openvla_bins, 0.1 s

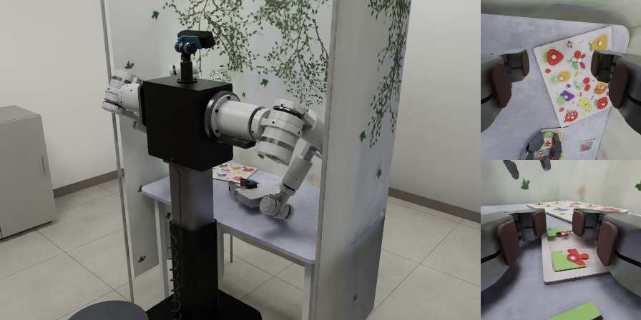R -18 113 2151, -46 -22 86, 89 -13 44, 44. L -237 -41 2305, 17 84 52, 64 -49 59, 102. Camera 869, 0 -94 -34

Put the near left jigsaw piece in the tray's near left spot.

128 128 128 128 128 128 117 128 128 128 128 128 128 255
